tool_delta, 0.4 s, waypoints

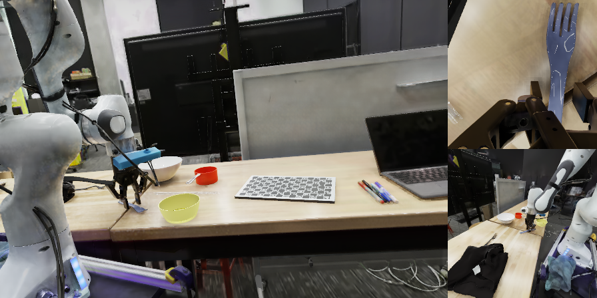R -340 358 891, 1 100 0, -71 0 -70, 37. Camera 375, -3 23 97, 99 11 0

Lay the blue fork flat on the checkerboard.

R499501514500500500499
